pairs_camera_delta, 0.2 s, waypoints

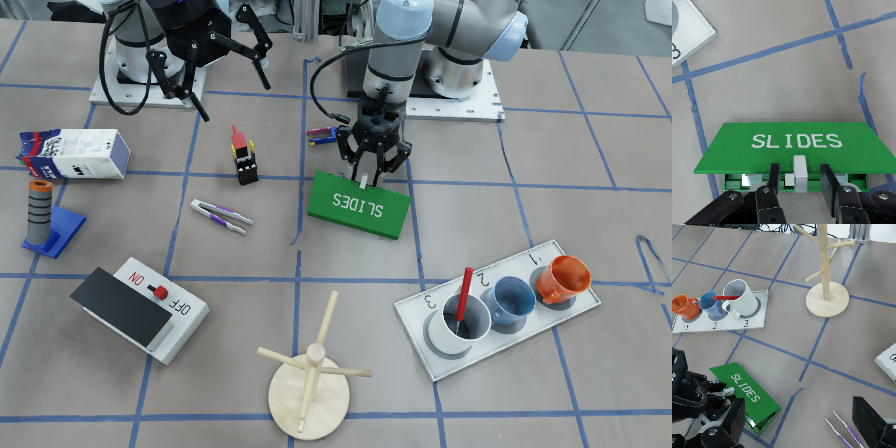R -133 -161 590, 37 76 54, -87 48 -8, 88. L 55 -90 827, -14 69 71, -96 -27 7, 37. Camera 772, 8 -51 -86

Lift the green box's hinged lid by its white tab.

R: position x=+0 y=+0 z=+0 rotation rx=-0.3 ry=+0.2 rz=-0.2 | L: position x=+0 y=+1 z=+2 rotation rx=-0.5 ry=-0.2 rz=+0.1 grip=-36
